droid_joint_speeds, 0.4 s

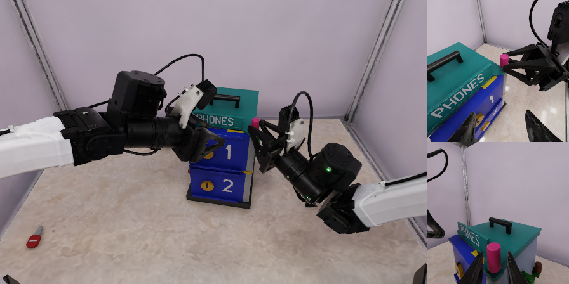R joints 51 87 35 67 17 -5, 313 -93 290, 81 54 24, 55 -83 0, 28. L joints -52 86 75 -13 7 4, 276 12 304, 46 -79 -41, -86 -50 -1, 60. Camera -174 19 664, 76 -2 -65, -2 -100 0

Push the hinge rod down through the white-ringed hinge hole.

[0.01, -0.39, 0.44, -1.45, 0.02, 0.19, 0.69, 0.00, 0.00, 0.00, 0.00, 0.00, 0.00, 0.36]
